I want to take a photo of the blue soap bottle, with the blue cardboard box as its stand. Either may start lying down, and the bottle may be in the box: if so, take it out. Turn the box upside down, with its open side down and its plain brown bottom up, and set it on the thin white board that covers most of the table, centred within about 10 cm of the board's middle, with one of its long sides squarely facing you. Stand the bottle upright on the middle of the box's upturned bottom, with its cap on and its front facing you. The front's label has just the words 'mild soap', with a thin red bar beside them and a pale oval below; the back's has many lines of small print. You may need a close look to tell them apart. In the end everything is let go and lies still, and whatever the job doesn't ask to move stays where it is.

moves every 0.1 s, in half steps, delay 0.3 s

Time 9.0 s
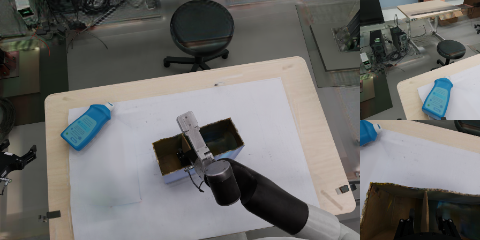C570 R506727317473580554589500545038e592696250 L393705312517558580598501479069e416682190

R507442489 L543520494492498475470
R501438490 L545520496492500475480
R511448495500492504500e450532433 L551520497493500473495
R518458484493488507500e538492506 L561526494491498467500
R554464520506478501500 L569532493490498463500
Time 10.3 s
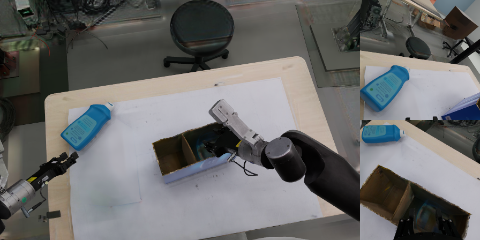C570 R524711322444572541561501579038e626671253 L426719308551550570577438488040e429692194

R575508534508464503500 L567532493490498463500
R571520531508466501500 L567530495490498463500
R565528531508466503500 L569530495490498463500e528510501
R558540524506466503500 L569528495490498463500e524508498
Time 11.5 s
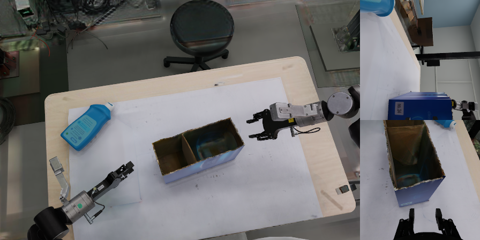C570 R553731332422563496484486598038e626663262 L465737304575515565511401510040e446699196

R498520500502488500500 L520506500497498488500e480494496
R496520500502488502500 L521518492495500491500
R496516502502490502500 L519512494497500492500
R498514502500494500500e484492520 L514508497497500492500
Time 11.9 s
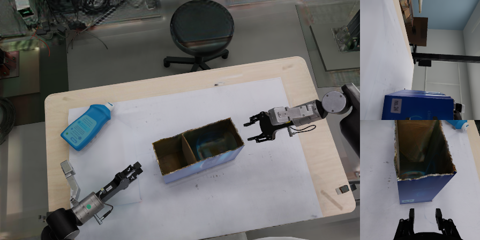C570 R553736332422562490475485596038e620666267 L470738304575508565500401512040e447699196

R496510502500494500500e488486521 L512504499499500494500e482496500
R502510502502494500500 L512502501499500494500e476494500
R498508502502494502500 L511512495496502498500
R498510500500494500500 L510508497496500496500
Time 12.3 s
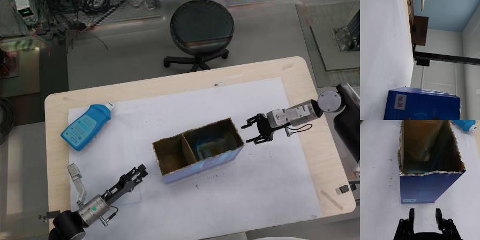C570 R552739332423562485470484594038e616667270 L473739303575504566494401513040e446699196

R496506502 L506504501
L504502500e482494502
Re501490506 Le480494500
Re503488506 L498506496
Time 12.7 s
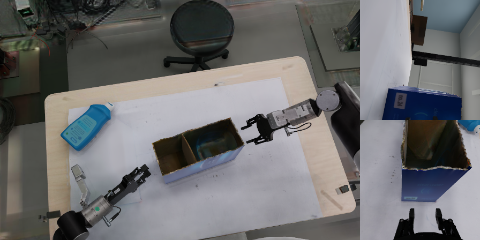C570 R552741332423562483466483593038e614666273 L475741303576504565492402516040e443698196

R506498503
R504496502
R502498502
hold
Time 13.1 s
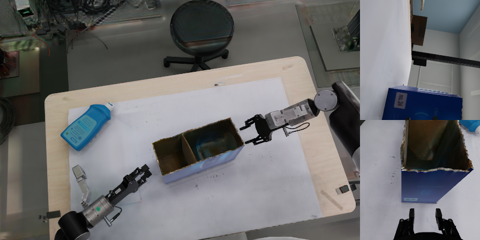C570 R552741331423562482466483592038e613666273 L475741303576504565492402516040e442698196

hold
R477504490 L525504509
R450508479 L551510517
R454506475 L551504515
R472502481 L533500509e495500510
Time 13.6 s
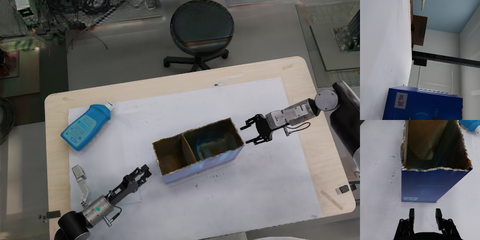C570 R550741332423562484467483593038e614665273 L476742303576505565492402516040e442698196

R487498491 L518498506e483496504
R487496491 L516500498
R487480491 L514484497
R487464493e518476502 L514468497
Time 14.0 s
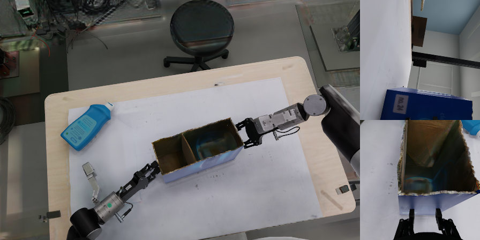C570 R544742329423562484467483593038e615665272 L483742306575504566492402515040e444698197

R486440480515498512500e551464477 L514444483516510502500e470488483
R487426469528498519500 L515432471529516507500e447480487
R489454465517496514500 L515460475519514506500
R490484481503498506500 L515488487504508500500
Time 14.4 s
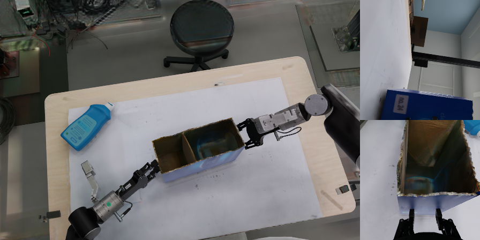C570 R544736328423562487468479592038e620662270 L482737306576503565494401511039e442697195

R485492492 L513498495
R484490494 L512496497
R484490494 L512496499
R484492494 L512496497
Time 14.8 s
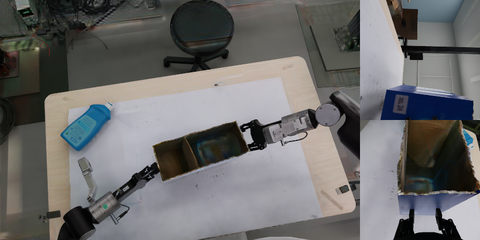C570 R545732324420559491469471590038e627659265 L483732303579500561497400503039e436695194

R484492494 L512496497
R484492494 L512498497
R484490494 L510498497
R484490494 L512498497
R484490494 L512496497
R484492496 L512496497
R484492496 L512496497
R484468480515498512500 L512472485516508504500
R485444466528498519500 L511450473529514509500
R489436451530496521500 L511442467533518511500
R489438451530496521500 L511444467533518513500
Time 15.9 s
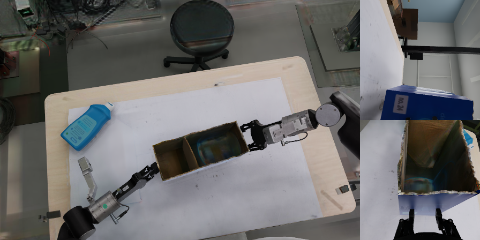C570 R544730324419558495470466589039e629657263 L483730302580498560498400499039e434694194

R489440451530494521500 L511446469531518513500
R489442451528494521500 L511446469531518513500
R487442452528494521500 L509448471533516515500
R487444452530492521500 L509448473533516515500
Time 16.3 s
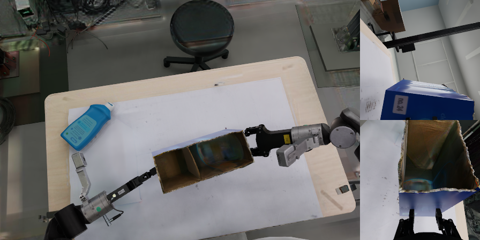C570 R545718317412547506475442578039e638650253 L483718297586493550507403475039e427690193

R487446454530490521500 L509452473533516515500
R486448456530490521500 L507454475533514515500
R484450458530490519500 L506456477532514517500
R484452458530490519500 L506456479532514517500e461468506
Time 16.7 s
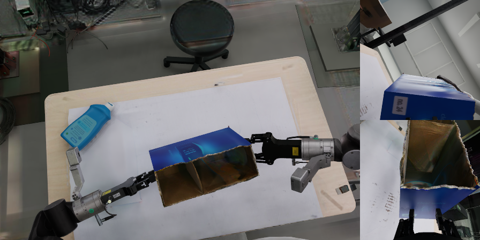C570 R545708311407533513481423561039e643645246 L483708291592493538513414451039e420686192

R484454460530490519500 L504458480532514517500e461466508
R484458460528488519500 L504464478532514517500
R483462466530488517500 L504468482532512517500
R483466468532488517500 L504468484532510519500
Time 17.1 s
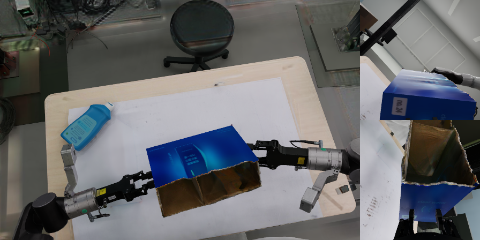C570 R544700305403519515488409539039e644641243 L482700287596497529518430431039e414680193

R483468470531486515500 L503470486532510519500e467462505
R483470474531486515500 L501476486532510519500e465460507
R482472480533486515500 L501482488532508519500
R482476482533486515500 L503486490532508519500
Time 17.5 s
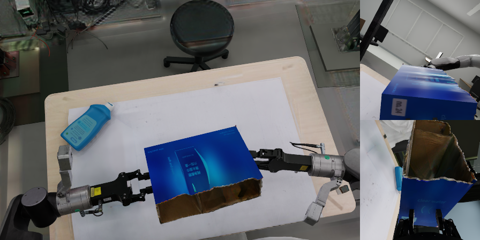C570 R544695300401507510495401512039e644642242 L482693284598506521521454414039e408674193

R481480486535486514500e492536503 L501488492532506519500
R481482486535486514500e490540503 L501490494532506519500e476464500
R481488488533486513500 L500496496532506519500e476462500
R481492490533486511500 L500500496532504521500
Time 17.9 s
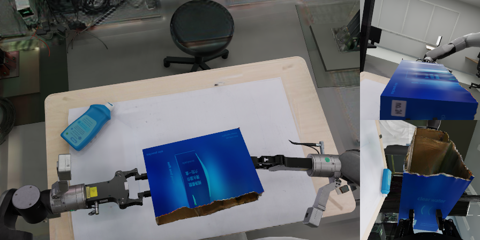C570 R543692298400500502500401489039e643645243 L481691283597515519522476405039e404668194

R480494496535486510500 L502502498532502519500
R480496496535486508500 L502504500530504519500
R478498500535486508500 L500508502530502517500
R478500502538484506500 L500510504533500515500
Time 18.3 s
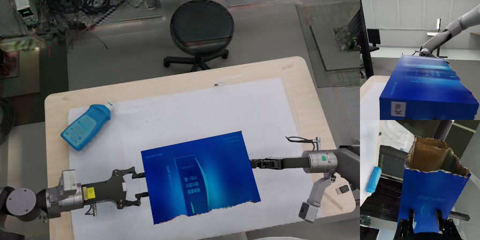C570 R542693297400497492506407464039e641652245 L479691283594525522521503402039e400662193

R479506504538486504500 L502516504533500515500
R479508506536486504500 L501518506533500515500
R479512506536486504500 L501520508533498515500
R479514508536488502500 L501522510531498515500
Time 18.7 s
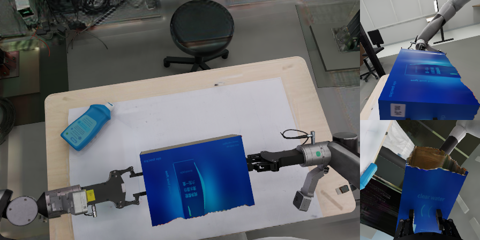C570 R540697298402500483510420441039e638657249 L477695285590533528518529406039e400660191

R481520510536488500500 L503524510531498513500
R483524512536488498500 L505526511533496511500
R481526512536490498500 L505530511531496511500
R481528512537490496500 L505534511531496511500
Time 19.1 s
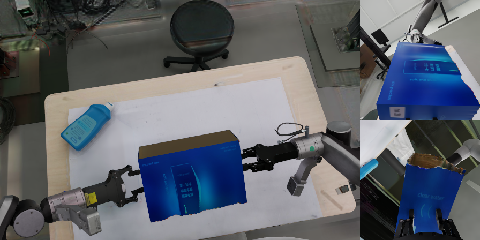C570 R538702300403508475514438423039e634661253 L475701288584538538514553417039e401661188

R478530514537490496500 L503536512531494509500
R478530516537492496500 L503538514531494509500
R478532516537492494500 L503542514531494509500
R478534516535494491500 L504542517531494507500
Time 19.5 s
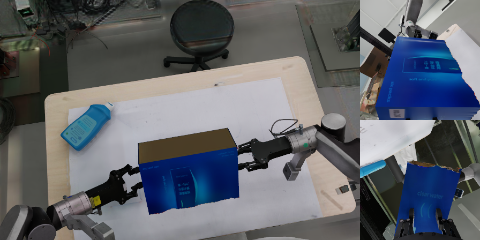C570 R537711304406521474516460410039e631663256 L473709292578536551510573433039e405667184

R478534518535496491500e492492517 L504546517529492507500
R478536516537494492500e494488518 L504546519530492505500
R480536514537494492500 L507548515532494505500
R478534516535496491500 L504548519532492505500
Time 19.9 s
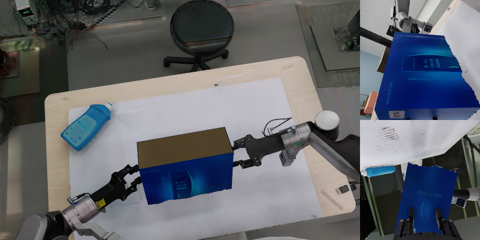C570 R535720309409536479516484403039e629664258 L471719297571530563505588453039e413676181

R479518504521498496500 L507526511516494500500
R482514500514498499500 L507520509512496499500
R482520500518498498500e499486514 L505524511518498502500
R482522500516498498500e498482518 L505528511514496499500
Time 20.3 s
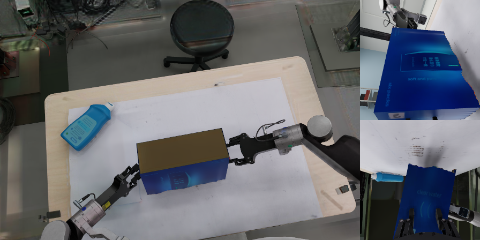C570 R534728313413547488517505401039e629662260 L470729300566521572502595470039e422684181

R486512501514496497500 L507522509512498499500
R486506503510498499500 L510514505508500501500
R486506497 L508512503
R487506493e492490517 L508508501
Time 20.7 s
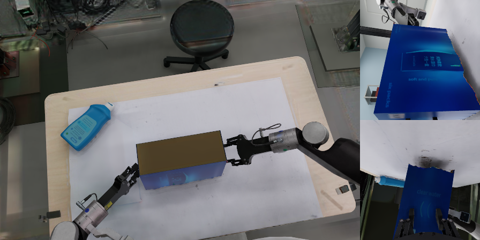C570 R533734315415552494517516403039e629661262 L469734302564514576500598481039e425687183

R489506493e492486519 L508508501
R490502497 L510506501
R490502499 L510508499
R488504497 L508508499
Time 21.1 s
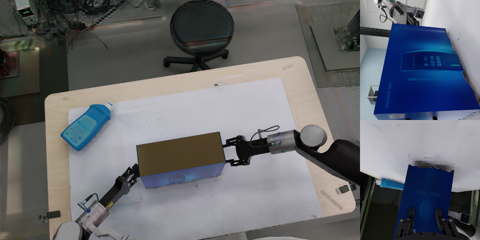C570 R533737314415553494517516403039e628660263 L468737302563514576499598482039e426688184

R488504495e490490517 L508506499
R488502495e492488515 L506502499
R490498495 L508500499
R490496495 L508500499
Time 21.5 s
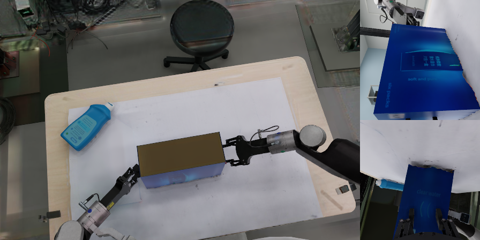C570 R533738315415552495516517403039e627659264 L468738303563514576500598482039e427688185

R490496495 L508500499
R490496495 L508500499
R490496495 L508500497
R490496495 L508500497
R490496495 L508500497
R490498495 L508500497
R492498495 L508500497
R492498495 L508500497
R493496493 L508500497
R493496493 L508500497
R510494497 L490498497
R528492501 L472494495
R540486506494504499500 L457490504496494498500
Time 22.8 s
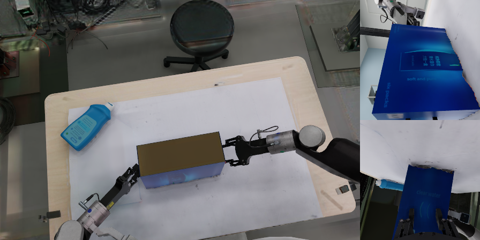C570 R533738315415552495517517403039e627657266 L468738303563514576500598482039e426688186

R547480513486512497500 L448490515492488497500
R531466507479516494518e523462492 L457492528484482496510
R518458502475520493518e523458490 L464490541478476498510
R510452497473520493511 L471486547476472496507
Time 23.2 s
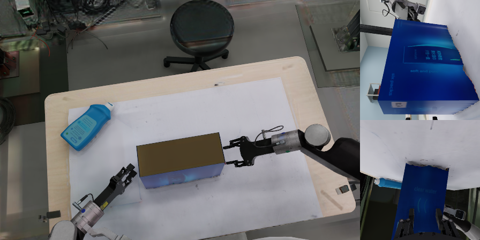C570 R538736314414551492516511402039e629655264 L462737303561515578503598479039e425687185

R511454495471522493500 L475486548475472493500
R511454495469522493500 L475486550477472494500
R510452497471522493500 L475484552477472494500
R508450499471522493500 L474486554477472494500
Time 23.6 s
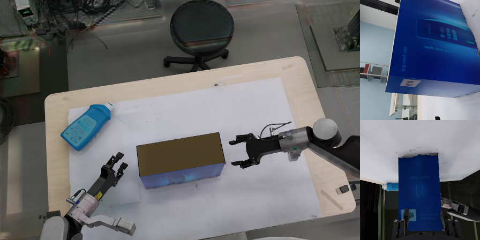C570 R539727313416554493501489401056e633649262 L455737312546530584511592461049e426688185

R508452499471522493500 L476488556478472496500
R508452499471522493500 L476492556477472494500
R508452499471522493500 L480494556477472494500
R508454499473522493500 L480494558479472494500
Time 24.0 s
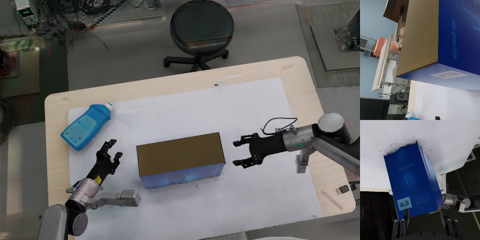C570 R540718311418556492485465407056e637644259 L449737322529545584523582448049e430691190

R506456499473522493500 L482496557477474494500
R500460502471524493500 L482502557477472494500
R493462507473524491500 L484500559477472494500
R489466509473524491500 L492506558477472494500
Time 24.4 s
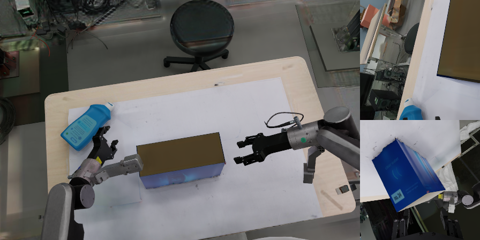C570 R540709309419558491470446422056e638641257 L445738332515560578538570439049e434694202

R487468509473524493500 L490504561476472496500
R485474507477522494500 L497508554477476494500
R487478507481518492500 L495502548482480494500
R491482505484514494500 L496504538486482497500
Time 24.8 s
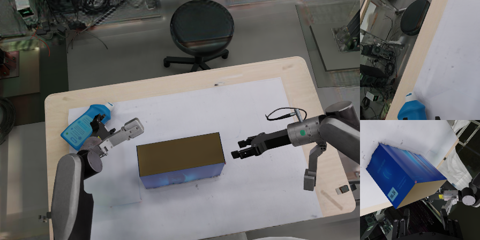C570 R537702309421561493454432443056e639640257 L441741343502574567554556437049e438694219

R495488506492508497500 L498500522492490499500
R500492504494506497500 L500502518494492497500
R498490504492508497500 L496506516492490497500
R498490504492508497500 L498502518492492497500
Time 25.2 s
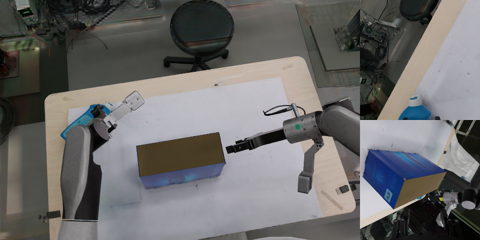C570 R535699310422563493446428456056e638639258 L441742350496581559562548438049e442691233

R498494504494506497500 L498500516494494499500
R500496504494506497500 L497502512494494499500
R500496504494504497500 L499502510494494497500
R500496502494504497500 L499502512494492497500
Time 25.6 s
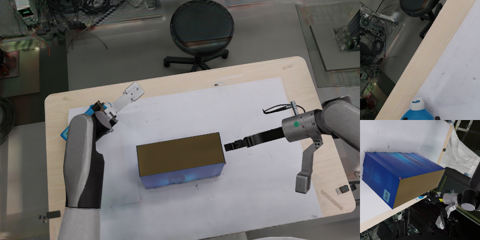C570 R533697310423563494443427463056e638639259 L440743353494584554566544439049e443688239

R500496504494506497500 L499502512494494497500
R504498504 L501500508
R504498504
R504500502
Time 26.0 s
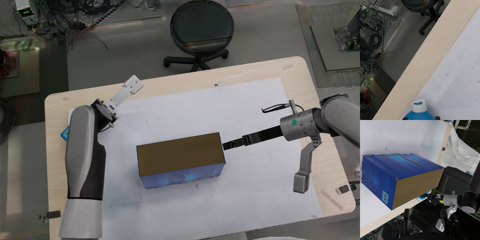C570 R533696310423564493441426469056e637639260 L440744355493586550569541440049e445686243

R504502502
R504502502
R504502502
R504502502
R504502502
R504500502
R504500502
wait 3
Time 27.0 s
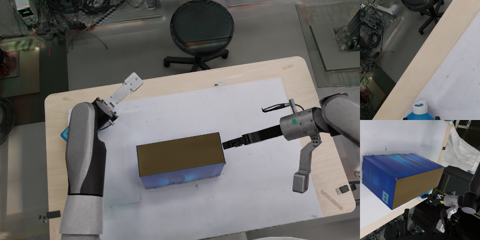C570 R533696310424564493441426469056e637638260 L440744356493586550569540440049e446685246

hold
L497524514
L495546530
L497548530
L499538526
L498528520
L498522516
L499510510502498502460
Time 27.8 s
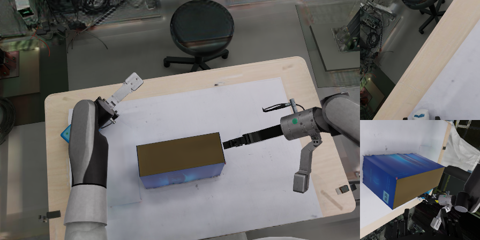C570 R533696310424564493440426469056e637638260 L439753361493586550569540440049e448681250

L502502504500498500460
L502500502500500500462
L500500500500502500470
L500500500500502500470
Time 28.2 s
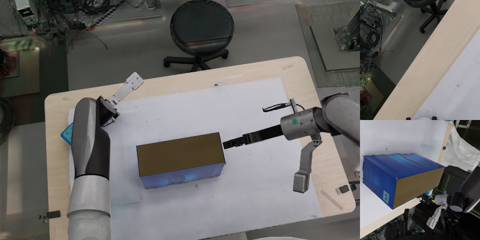C570 R533696310424564493440426469056e637638260 L438756363492586550570541441031e450678254

L500500500500500500470
L496474496511500491490
L493450493522500482490
L479438486526500481490
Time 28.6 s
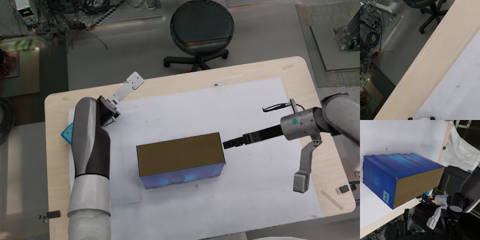C570 R533696310424564493440426469056e637638260 L439755363494586551570540441031e449681251

L478432484528500479490
L474422481530500477490
L472418475530498477490
L478450484517498488490
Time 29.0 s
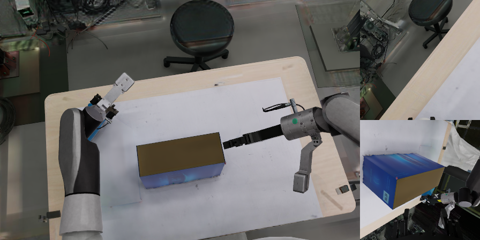C570 R533696310424564493440426469056e637638260 L438744362506576564576538447031e445687242

L489484493e485502486
L498494502
L496492504
L496492504
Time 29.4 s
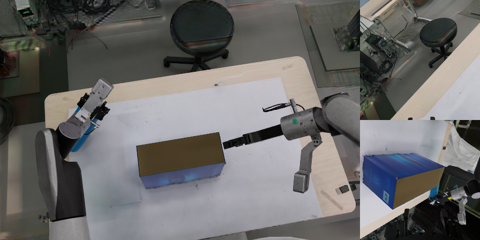C570 R533696310424564493440426469056e637638260 L435734358514567573581535452031e441691232

L496492504
L496492504
L496492504
L498492504
L498494504
L500496502
hold
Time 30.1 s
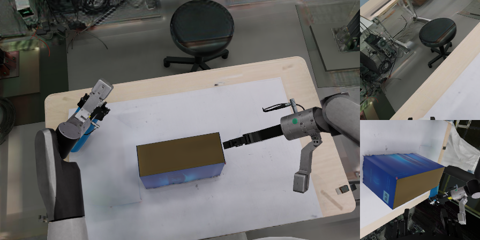C570 R533696310424564493440426469056e637638260 L435734358513567573580536453031e440691232

hold
R494494501492506497500 L513474487503508492490
R490486501484512494500 L527452473506514484490
R484482500482512494500 L525444466506514484490
R488488501490506497500 L514470477503508490490
R490490501492506495500 L518468480503510490490
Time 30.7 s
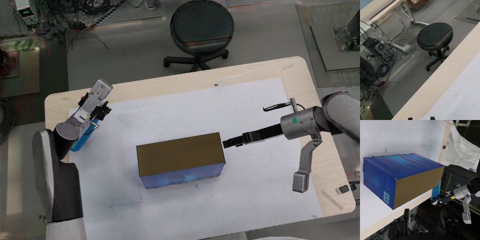C570 R532694311424565493438425477056e637638260 L438728356521564574580533449031e439691230

R488488501484512494500 L531456473504514484490
R482482498482512494500 L533442471508516483490
R488490499490506495500 L518468482505508490490
R490490501490506495500 L518470482503508490490
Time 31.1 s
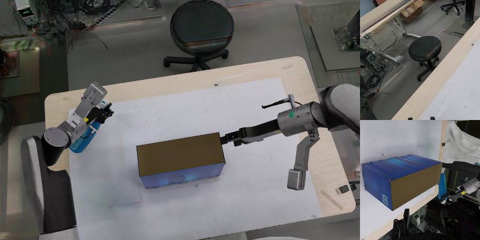C570 R530691311426567492434426489056e635636263 L444720351534559573578526443031e437692226

R488486501484512494500 L531454473504514484490
R484482500482512494500 L535442471506516482490
R490490499490506497500 L520468484503508490490e477494488
R490492501490506497500 L522468482503510490490e473492487
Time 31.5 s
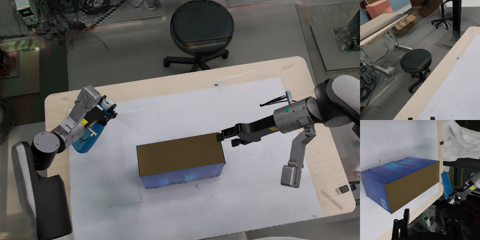C570 R528688311428569490431428504056e634635265 L450709345548552571574519436031e435692224

R488488501484512494500 L529458473503514486490
R484484500483512492500 L537446472506516482490
R490490499490506495500 L520468482503510490490
R490490501490506497500 L522466482503510488490e475490489
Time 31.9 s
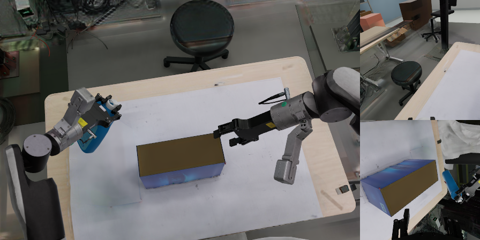C570 R526686311429570489430431515056e632633267 L456702342557546568571515431031e433692222

R488488499484510494500 L533452475506514484490e469488487
R484484500483512492500 L533450469506516484490
R488490499490508495500 L522470480503510490490
R490490499490508497500 L522468482503508490490e481490492
